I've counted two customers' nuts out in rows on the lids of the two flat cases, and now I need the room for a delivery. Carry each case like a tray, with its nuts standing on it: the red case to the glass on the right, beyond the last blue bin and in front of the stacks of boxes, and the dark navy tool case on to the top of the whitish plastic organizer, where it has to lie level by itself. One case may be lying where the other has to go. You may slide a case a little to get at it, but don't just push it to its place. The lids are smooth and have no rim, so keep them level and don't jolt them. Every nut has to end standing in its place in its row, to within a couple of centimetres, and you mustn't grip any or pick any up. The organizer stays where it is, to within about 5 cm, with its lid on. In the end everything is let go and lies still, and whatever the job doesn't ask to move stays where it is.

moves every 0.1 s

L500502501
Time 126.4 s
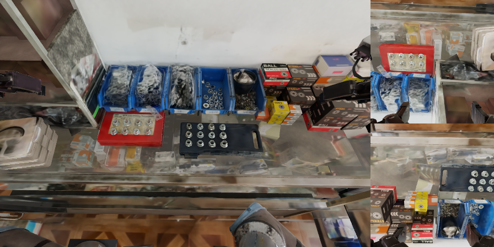C558 R593589324500588547400500501088 L405586326500587549400501498088

L501507505500503502500
L502516510499507503500
L502527516498511506500
L502539521498516508500
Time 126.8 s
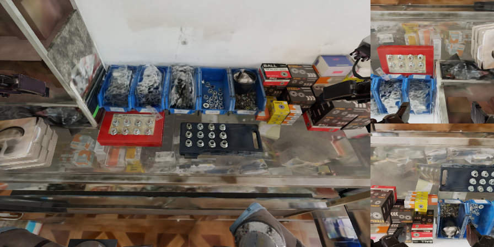C558 R593589324500588547400500501088 L405590328500587548400498502088

L502551525497520510500
L501562527497524512500
L500571527496528513500
L498579526496531514500
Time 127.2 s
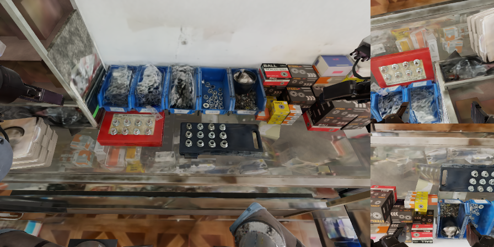C558 R593589324500588547400500501088 L406604334500589546403489522088

L496586522496533515500
L493590518496535515500
L491592512496536515500
L489592506496536514500
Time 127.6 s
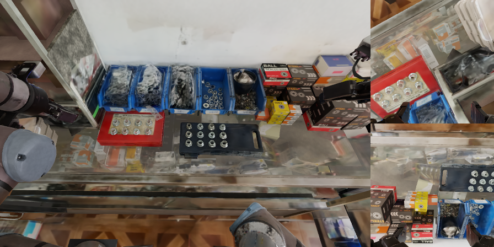C558 R593589324500588547400500501088 L404625339502591542415479549088

L488590500496536514500
L488587494497535513500
L488581489497533512500
L488573486498531510500
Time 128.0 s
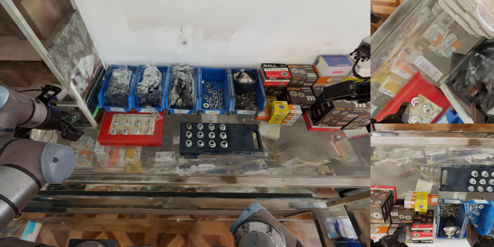C558 R593589324500588547400500501088 L402646338504592539436472571088

L489564484498528509500
L490554484499524508500
L492543485499519506500
L494531488499514504500
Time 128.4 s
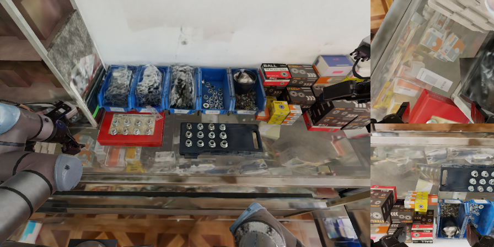C558 R593589324500588547400500501088 L399660335505593537454470583088

L497520492500509503500
L498511495500505501500
L499505498
L499502499
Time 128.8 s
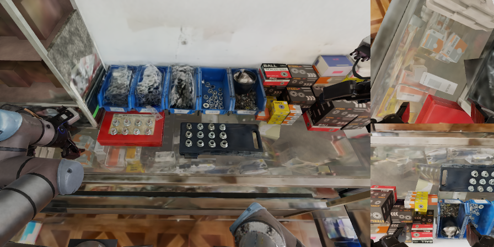C558 R593589324500588547400500501088 L399663333506593536459469586088

hold
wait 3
R499500501
R498502504500501502500
R495504508499502503500
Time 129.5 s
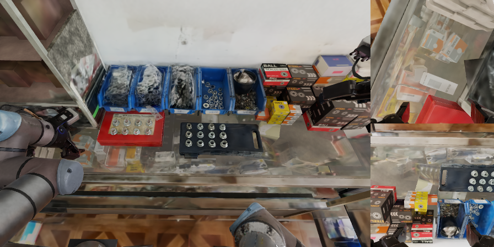C558 R592589324500588547400499501088 L399663333506593536460469586088

R491508514498503506500
R486512520497505508500
R481515525496506510500
R475519530496508512500
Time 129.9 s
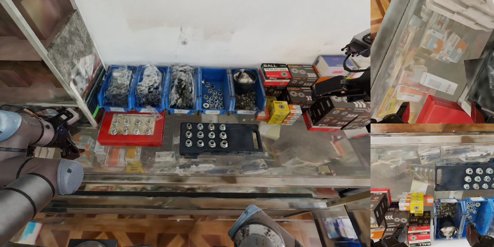C558 R589592328496589545400493504088 L399663333506593536460469586088

R468523535494509513500
R461527539493510515500
R453532541491511515500
R445536543490513516500
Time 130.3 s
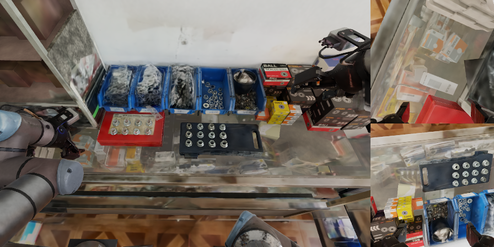C558 R580598337488591540403482513088 L399663333506593536459469586088

R437541543488514516500
R428545542487515516500
R420549539486515515500
R412553535484515514500
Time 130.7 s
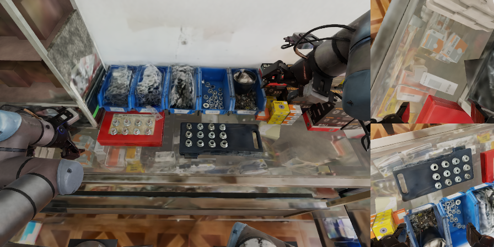C558 R564609347480593532408471527088 L399663333506593536459469586088

R406557530483516512500
R400560523482516511500
R396562516482516509500
R394564509482516508500
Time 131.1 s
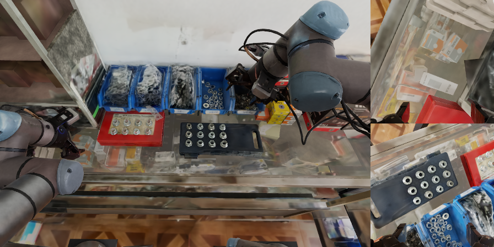C558 R541623353475594522416467544088 L399663333506593536459469586088

R393565501482516506500
R394565494482516504500
R397564487483515503500
R402562481484515501500
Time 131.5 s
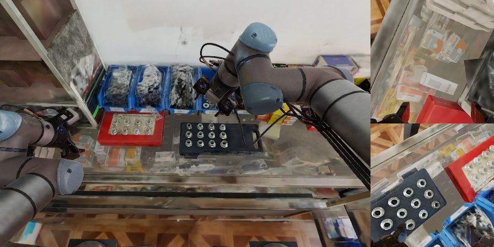C558 R515639353473596511424472559088 L399663333506593536459469586088

R408559476485514500500
R416555473486513499500
R424551471488511499500
R434545472490510498500
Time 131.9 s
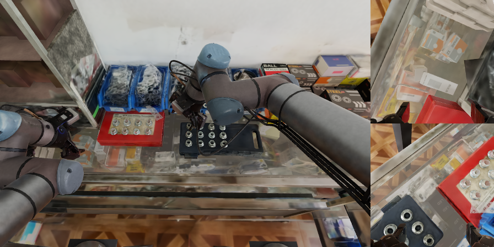C558 R494652346474596502431480570088 L399663333506593536459469586088

R445538474492508498500
R457531478493507498500
R469522484495505499500
R480514490497503499500
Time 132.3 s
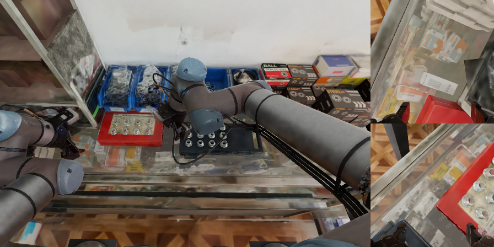C558 R483660341475597498435485575088 L399663333506593536459469586088

R489508495
R494504498
R497502500
hold
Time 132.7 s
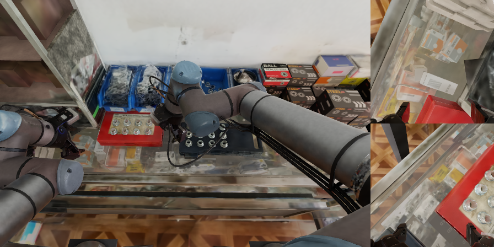C558 R481662340476597497436486576088 L399663333506593536459469586088

hold
hold
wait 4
R500502501500504500460 L501503502500502500460
R500505502500507500460 L501505505500504500460
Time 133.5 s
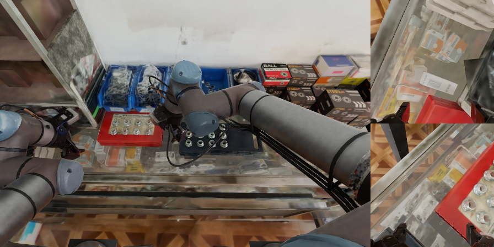C558 R481662340476597497437486576088 L399663333506593536460469586088

R501510503501513500460 L501510508500508500460
R501516503501518501490 L501513512500511500490
R502519504501522501460 L501515514500514500460
R502521504501524501460 L502517515500515500460
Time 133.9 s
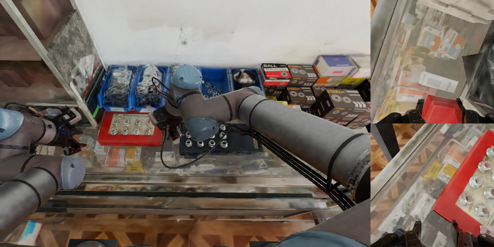C558 R481664341475597502448485584047 L399666336509593536467469589048

R502522505501525500460 L502518516500516500460
R502522505500525500460 L502518516500516500460
R501522505500526500461 L502518516500516500460
R501522505501526501475 L502518516500516500473
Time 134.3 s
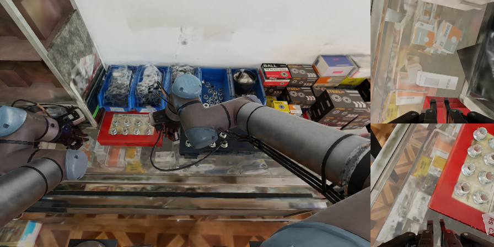C558 R481669343476597508466484593009 L400670340514593534480469593010

R501523505501525501489 L502519516500516500487
R501523505501525501493 L501519516500515500492
R501523504501522500500 L502519514500514500500
R500523503500520500500 L502519513500512500500
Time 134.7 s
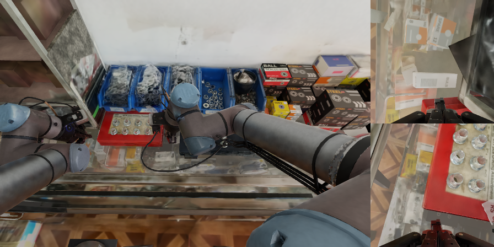C558 R481674345477596514486483598000 L400675343518593532492469595000

R500519502500515500500 L502516509500509500500
R499518501500511500500 L502516507500507500500
R499517500500508500500 L502515505500505500500
R499516499500506500500 L502515504500504500500
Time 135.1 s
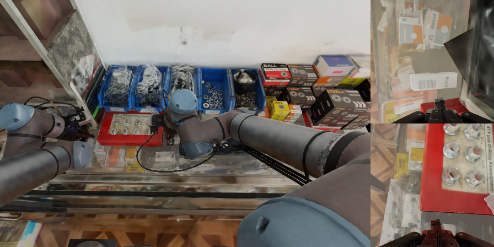C558 R481678346479596516497482598000 L401678345520593531498469595000

R499513499500505500500 L501512503
R499512499500503500500 L502511502
R498512498 L502510501
R498512498 L502510500
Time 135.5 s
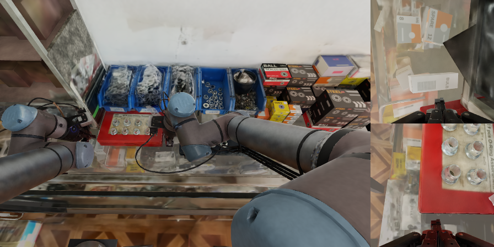C558 R481681346479596517500482598000 L401681346521593531500469595000

R498511498 L502511499
R498510498 L502510499
R499510498 L502510499
R499509498 L502509499
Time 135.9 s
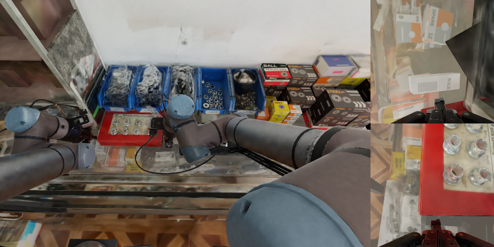C558 R480683346479596518500482598000 L402683346521593531500469595000

R499509498 L502508499
R499508498 L502508499
R499507498 L502507499
R499507498 L502507499
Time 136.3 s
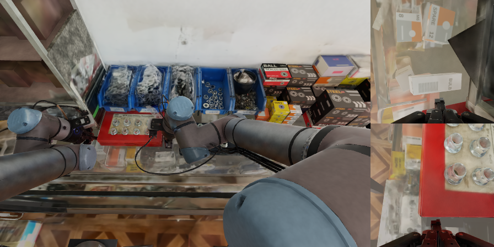C558 R479685346479596518500482598000 L402685346521593531500469595000

R499506498 L502506499
R499506498 L501506499
R499506498 L501505499
R499505498 L501505499
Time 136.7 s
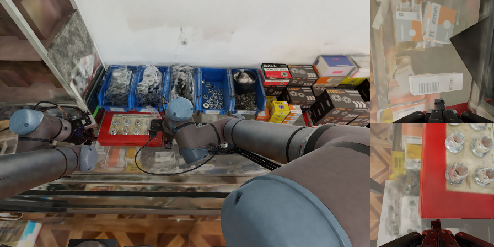C558 R479686346479596518500482598000 L402686346521593531500469595000

R499504498 L502504499
R498503498 L502503499
R498502499 L503503499
R497502499 L503502499
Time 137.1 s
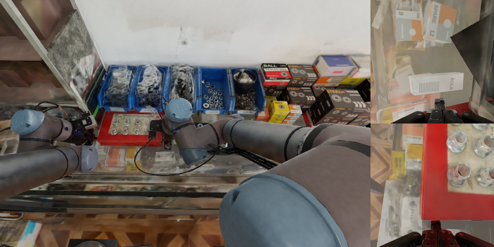C558 R479687345479596517500482598000 L403686346521593531500469595000

R497501499 L504502499
R496501500 L504502499
R496500500 L504502499
R497500500 L503502499
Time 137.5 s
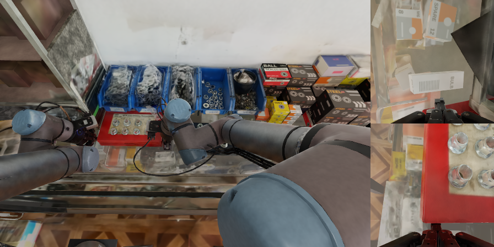C558 R478687345479596517500482598000 L404686346521593531500469595000

L502502499
L502502499
L502502499
L502502499
L502502499
L502501499
L502501499
R499498498 L502501497
R499498497 L503500495
R501498491 L504500489
R502498486 L506500485
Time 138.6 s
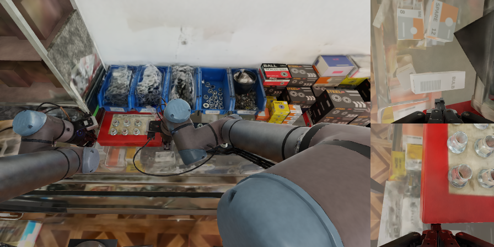C558 R478688345480596517500482598000 L404687345520593530500469595000

R503498480 L507500481
R504498478 L508500479
R504498476 L508500477
R504498476 L508499477
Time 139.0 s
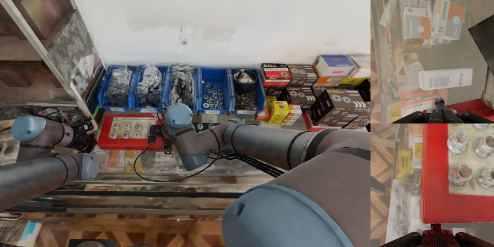C558 R479688340480596517500483598000 L405687340520593530500469595000

R504498476 L508499476
R505498476 L508499476
R505498475 L508500476
R505497475 L508500476
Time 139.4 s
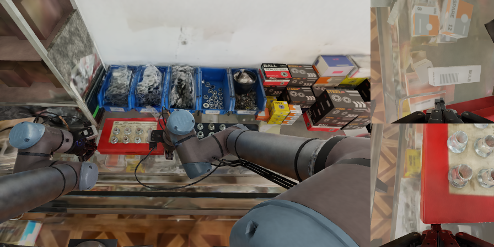C558 R481688334480596517500483598000 L407687335520593530500469595000

R505497475 L508500477
R505498476 L508500477
R507498483499500501500 L503500484498501500500
R509498491498500501500 L498500492496500500500
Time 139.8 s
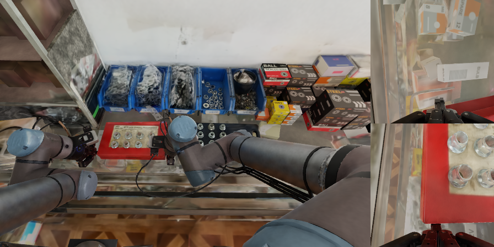C558 R482687329480596517500483599000 L408687330520593530500469595000

R508499501496500501500 L497501501492500500500
R507500508494500500500 L497502508490500500500
R505500510494500500500 L497502511490500500500
R503499514494500500500 L498502512489500500500
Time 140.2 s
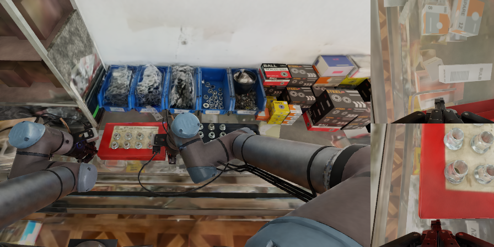C558 R484687330479597513500487599000 L408687331520595524500476597000

R502500514494500500500 L499502512489500500500
R501501514495500500500 L499502512490500500500
R501501511495500500500 L499502510491500500500
R501501511496500500500 L500502510492500500500
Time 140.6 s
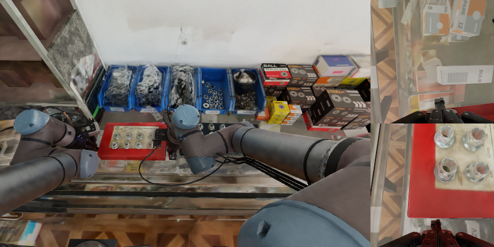C558 R484687333479597509500491600000 L407687334520597516500484599000

R501500510496500500500 L500502509492500500500
R501500510496500500500 L500502509493500500500
R501500509496500500500 L500501508493500500500
R500500509496500500500 L499501507494500500500
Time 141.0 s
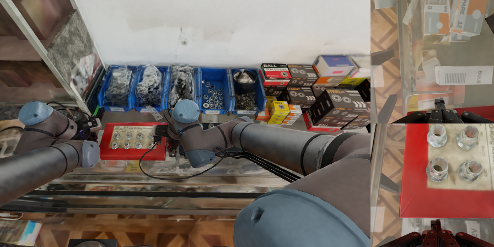C558 R484688335479598506500494600000 L408687336520597510501490599000

R500500507 L499501506495500500500
R500500506 L500501505495500500500
R500500506 L500502505495500500500
R500500505498500500500 L501502504496500500500
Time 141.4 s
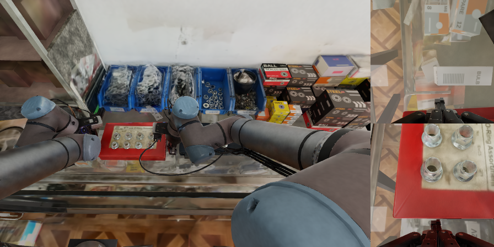C558 R484688337479598504500496600000 L408687338520598506501494600000

R500500505 L501502504496500500500
R500500505498500500500 L501501504496500500500
R500500505 L501501504496500500500
R500500505498500500500 L501501503496499500500
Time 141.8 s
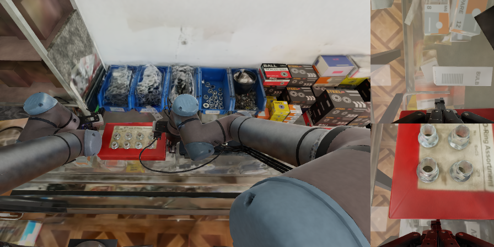C558 R484688338480598502500498600000 L408687339520598503501497600000

R500500504 L501501503497499500500
R500500504498500500500 L501501503497500500500
R500499503 L501501503
R499499503 L502501502
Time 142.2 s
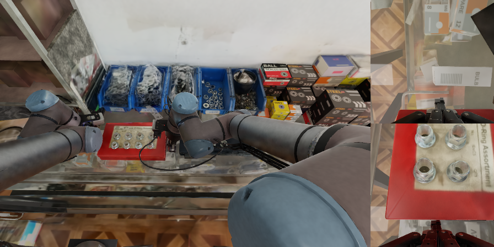C558 R483688339480598501500499600000 L408688340520598501500499600000

R498499502 L503501501
R498499502 L503501500
R497500501 L504501500
R497500500 L504501500
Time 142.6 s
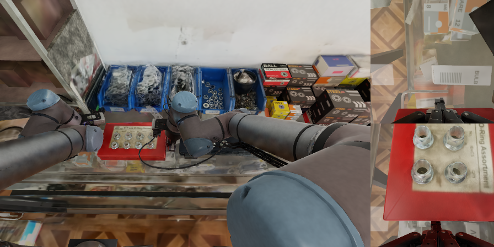C558 R483688340480598501500499600000 L408688340520598501501499600000

R497500500 L503501500
R498500500 L502501499
L502501499
L502501499
L502501499
L502501499
R499499499 L502501499
R499499499 L502501499
R498497499 L502499499
R497496499 L503498499
R497492496 L503493496
R497488493 L503489493
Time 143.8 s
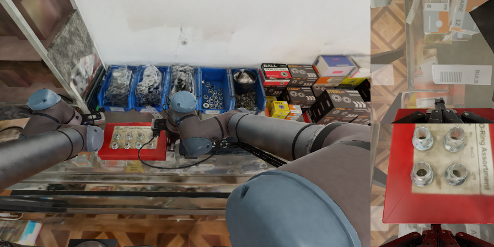C558 R483688339480598500501500600000 L409687340520598500501499600000

R497485489 L503486489
R497483486 L503485486
R497485486 L503488486
R497488487 L503490488
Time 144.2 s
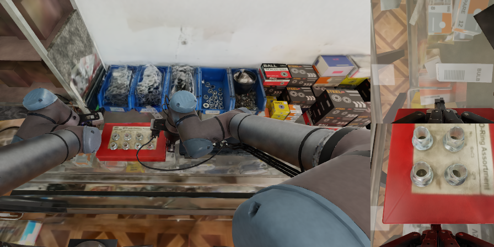C558 R483685337480598501501500600000 L409684337520598500501499600000

R497491491 L503493491
R497494494 L503496494
R497495496 L503498497
R497496497 L503499498
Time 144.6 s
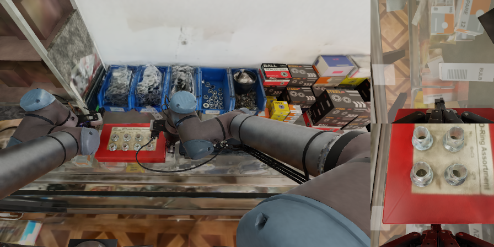C558 R483684336480598501501500600000 L409683336520598500501499600000

R497497498 L503499499
R497497498 L503500499
R497497498 L503500499
R497497498 L503500499
R497495497 L503498497
R497494495 L503496496
R497488491 L503490491
R497483487 L503485488
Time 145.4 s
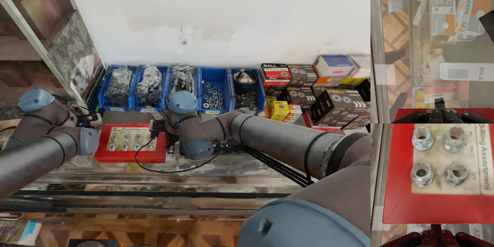C558 R483682335480598501501500600000 L408682335520598500501499600000

R497474484 L503476484
R498466481 L503469482
R500463484 L506465485
R502461488 L508464489
